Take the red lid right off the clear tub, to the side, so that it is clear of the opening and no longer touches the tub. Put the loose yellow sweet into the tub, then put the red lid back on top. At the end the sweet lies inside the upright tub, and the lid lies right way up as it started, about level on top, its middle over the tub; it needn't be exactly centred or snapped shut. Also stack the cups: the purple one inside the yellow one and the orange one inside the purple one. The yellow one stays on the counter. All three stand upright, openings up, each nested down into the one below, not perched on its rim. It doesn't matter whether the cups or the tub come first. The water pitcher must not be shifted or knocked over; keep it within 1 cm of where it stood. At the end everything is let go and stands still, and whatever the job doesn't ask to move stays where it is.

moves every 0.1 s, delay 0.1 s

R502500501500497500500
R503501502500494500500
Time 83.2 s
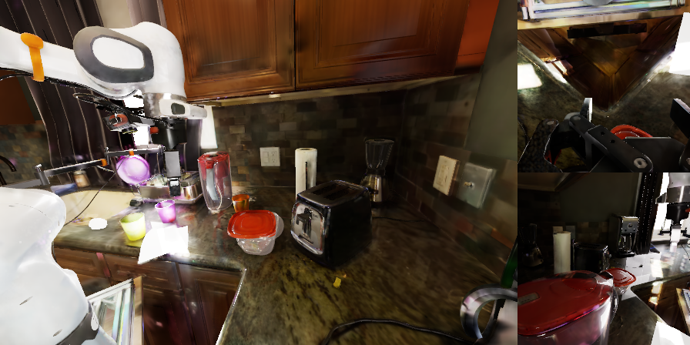C517 R446541352493599490455506589088e356470284

R507504504500486499500
R512507506500479498500
R516510507500474498500
R518512507500472498500
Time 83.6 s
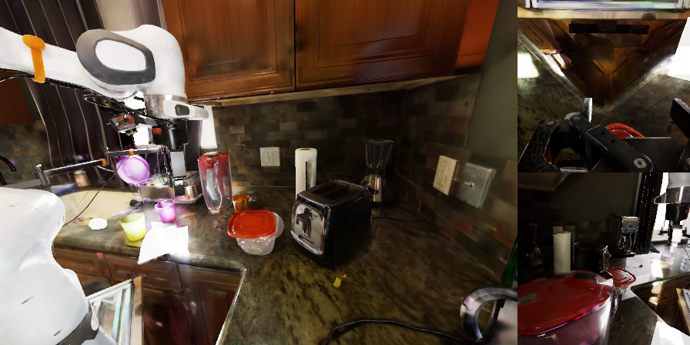C517 R447542353495599489444506583088e358469284

R518513507501471498500
R519513507501471498500
R519513507501470498489
R519512508501470498489
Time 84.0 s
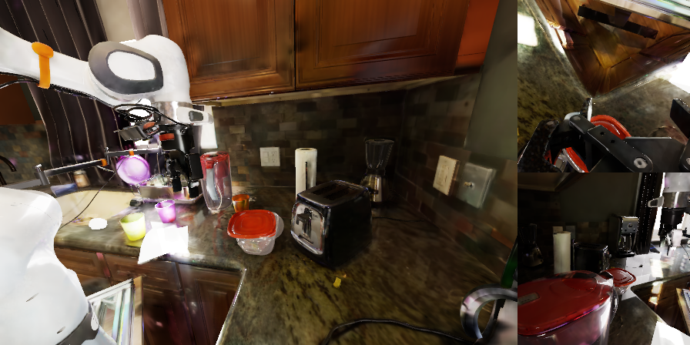C517 R451545355500599489424507564087e362467282

R519512508501470499485
R519512509501470499493
R520512509502470499488
R520513509502471498493
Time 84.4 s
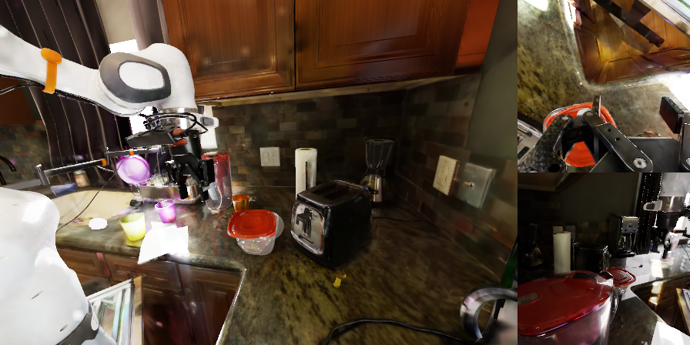C517 R456549358503600491408507540069e367465281

R520513509502471498488
R519513509501470498493
R519512509501470498488
R519512509502470498493
